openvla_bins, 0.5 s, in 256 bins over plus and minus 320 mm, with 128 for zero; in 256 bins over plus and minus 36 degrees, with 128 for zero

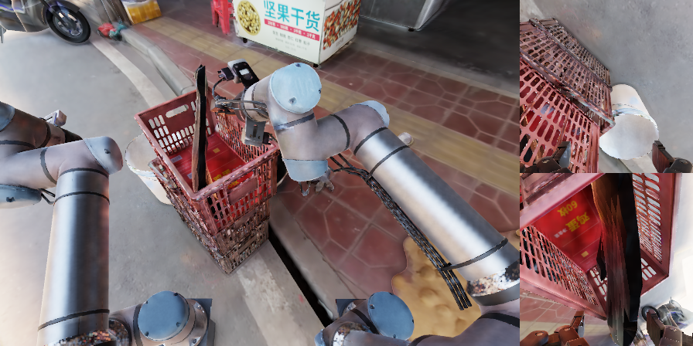R -78 -160 653, -45 -9 89, -88 -10 -46, 70. L -470 -44 723, 4 17 98, -100 -2 5, 87. Camera 1137, -2 -63 -78

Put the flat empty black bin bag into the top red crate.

132 129 122 128 128 128 204 128 128 128 128 128 128 254
